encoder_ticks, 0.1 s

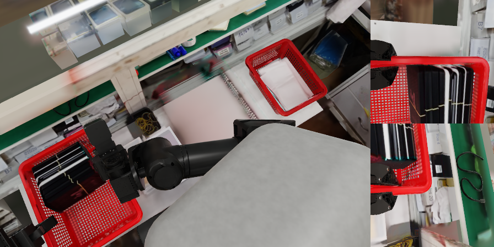R joints -34 0 70 -91 -80 16 -76, 409 177 111, 61 17 -78, 7 -98 -17, 6. L joints -66 102 -97 -125 115 32 26, 280 382 111, 28 -14 -95, 7 -98 17, 6. Camera 149 38 889, 26 -13 -96, -45 -89 0
1662,2043,2849,1011,1134,2231,1182,6,1294,3212,949,624,3357,2418,2343,6

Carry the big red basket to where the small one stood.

1616,2047,2916,1061,1093,2171,1208,0,1307,3186,929,660,3341,2401,2326,0
